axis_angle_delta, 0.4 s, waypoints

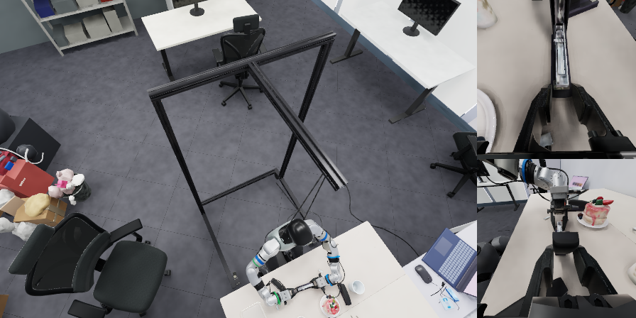R 268 -120 87, 16 94 -30, 98 -18 -1, 27. L 296 27 11, -15 -74 -66, -98 19 1, 31. Camera 138 -433 1800, -44 23 -87, 47 88 0

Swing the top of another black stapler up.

right position: -0.2 -1.3 -1.1; rotation: -0.58 0.35 -0.73 0.7; gripper: 2.3
left position: 0.0 0.0 0.0; rotation: -0.09 -0.62 0.78 0.2; gripper: 1.8
